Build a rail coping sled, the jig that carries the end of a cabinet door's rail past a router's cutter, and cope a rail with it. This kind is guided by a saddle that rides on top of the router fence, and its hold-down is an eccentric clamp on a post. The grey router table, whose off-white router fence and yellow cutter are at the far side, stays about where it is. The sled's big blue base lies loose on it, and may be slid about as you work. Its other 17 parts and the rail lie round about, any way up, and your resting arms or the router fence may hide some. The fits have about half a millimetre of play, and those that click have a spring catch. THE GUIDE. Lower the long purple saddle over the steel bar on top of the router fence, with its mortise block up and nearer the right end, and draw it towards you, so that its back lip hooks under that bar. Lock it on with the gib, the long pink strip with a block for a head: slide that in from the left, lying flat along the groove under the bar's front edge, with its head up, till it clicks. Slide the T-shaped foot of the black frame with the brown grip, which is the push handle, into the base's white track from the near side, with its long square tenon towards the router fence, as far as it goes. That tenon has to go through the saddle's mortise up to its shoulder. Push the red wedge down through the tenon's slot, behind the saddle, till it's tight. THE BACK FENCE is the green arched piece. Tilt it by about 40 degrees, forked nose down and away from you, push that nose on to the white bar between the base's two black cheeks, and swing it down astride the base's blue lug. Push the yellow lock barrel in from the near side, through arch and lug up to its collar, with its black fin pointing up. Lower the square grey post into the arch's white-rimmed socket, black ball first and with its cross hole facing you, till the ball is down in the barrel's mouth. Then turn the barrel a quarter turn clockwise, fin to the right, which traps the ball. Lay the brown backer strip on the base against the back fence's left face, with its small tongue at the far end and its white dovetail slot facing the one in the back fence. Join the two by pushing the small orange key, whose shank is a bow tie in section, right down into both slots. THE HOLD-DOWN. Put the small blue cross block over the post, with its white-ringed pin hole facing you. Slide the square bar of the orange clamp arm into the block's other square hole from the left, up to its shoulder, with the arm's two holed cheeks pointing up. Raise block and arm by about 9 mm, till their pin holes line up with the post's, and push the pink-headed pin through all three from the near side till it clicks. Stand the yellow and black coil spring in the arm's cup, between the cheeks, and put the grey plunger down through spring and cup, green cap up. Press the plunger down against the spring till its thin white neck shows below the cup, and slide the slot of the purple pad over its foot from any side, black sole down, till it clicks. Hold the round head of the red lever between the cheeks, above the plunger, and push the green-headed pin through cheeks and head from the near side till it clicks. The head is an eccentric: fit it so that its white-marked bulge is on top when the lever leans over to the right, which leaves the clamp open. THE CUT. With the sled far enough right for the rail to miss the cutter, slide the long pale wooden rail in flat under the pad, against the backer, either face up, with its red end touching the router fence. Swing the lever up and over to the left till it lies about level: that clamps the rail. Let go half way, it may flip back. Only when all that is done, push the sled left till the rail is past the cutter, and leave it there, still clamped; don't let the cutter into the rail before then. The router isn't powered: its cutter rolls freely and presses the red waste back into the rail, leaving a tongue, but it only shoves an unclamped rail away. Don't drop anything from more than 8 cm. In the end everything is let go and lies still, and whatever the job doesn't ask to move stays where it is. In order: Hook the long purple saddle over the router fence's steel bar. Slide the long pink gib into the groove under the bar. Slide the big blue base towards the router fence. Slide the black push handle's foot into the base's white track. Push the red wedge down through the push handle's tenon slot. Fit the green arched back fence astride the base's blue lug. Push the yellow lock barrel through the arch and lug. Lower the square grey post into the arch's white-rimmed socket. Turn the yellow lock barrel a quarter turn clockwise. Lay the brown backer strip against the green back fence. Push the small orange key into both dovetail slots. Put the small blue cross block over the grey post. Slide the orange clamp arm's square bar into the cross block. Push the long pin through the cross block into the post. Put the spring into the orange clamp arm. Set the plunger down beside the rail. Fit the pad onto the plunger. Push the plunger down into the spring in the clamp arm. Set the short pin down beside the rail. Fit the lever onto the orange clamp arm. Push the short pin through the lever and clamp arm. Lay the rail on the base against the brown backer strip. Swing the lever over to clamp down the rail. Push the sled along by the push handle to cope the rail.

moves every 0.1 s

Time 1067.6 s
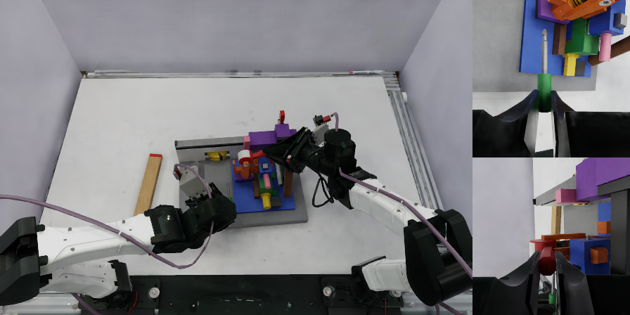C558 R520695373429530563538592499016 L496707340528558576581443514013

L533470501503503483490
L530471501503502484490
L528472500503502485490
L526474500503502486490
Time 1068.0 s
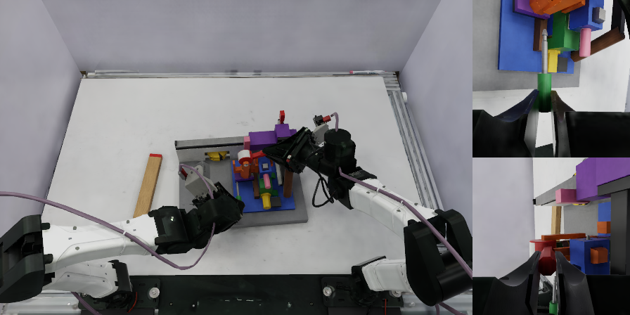C558 R520695373429530563538592499016 L502705340534555576577437511013

L524475500502502487490
L522475502502502487490
L519477504502501489490
L516478507502501490490
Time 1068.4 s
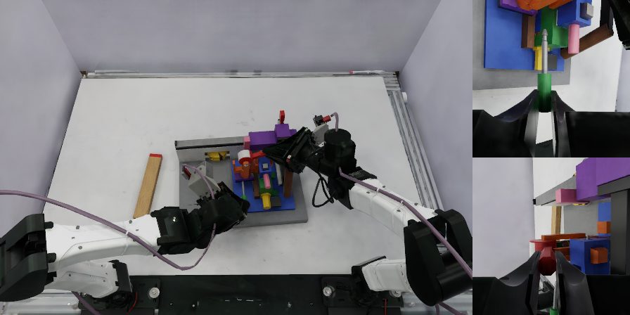C558 R520695373429530563538592499016 L505704340538553576574433510013

L514479509502501492490
L512479510502501492490
L510479512503500493490
L510479510503501493490
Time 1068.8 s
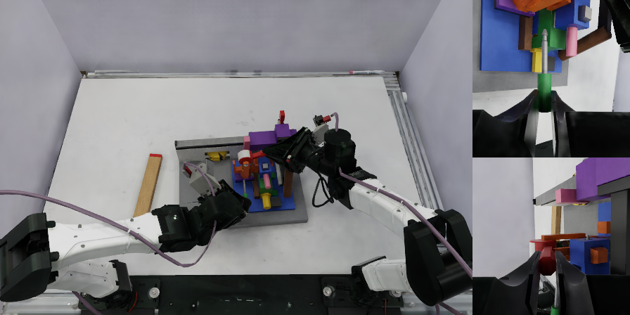C558 R520695373429530563538592499016 L505704341539553575573432510013

L511479507503501493490
L511479506503501494490
L510480505503500494490
L509480505503500494490
